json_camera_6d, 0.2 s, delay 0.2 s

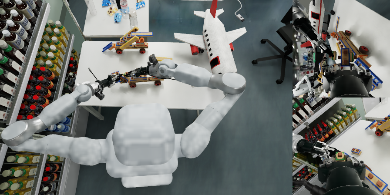R -128 -154 1109, -84 6 54, 42 -55 72, 31. L -173 -143 1144, 63 -39 68, -36 63 69, 31. Camera 1216, -1 -32 -95
{"right": {"position": [-0.128, -0.154, 1.109], "rotation": [-0.341, -0.834, -0.434, 0.421, -0.548, 0.723], "gripper": 0.031}, "left": {"position": [-0.173, -0.143, 1.144], "rotation": [0.693, 0.675, -0.253, -0.357, 0.626, 0.693], "gripper": 0.031}}

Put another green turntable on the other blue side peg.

{"right": {"position": [-0.130, -0.158, 1.115], "rotation": [-0.339, -0.836, -0.432, 0.424, -0.545, 0.723], "gripper": 0.000}, "left": {"position": [-0.173, -0.143, 1.144], "rotation": [0.694, 0.674, -0.253, -0.356, 0.627, 0.693], "gripper": 0.000}}
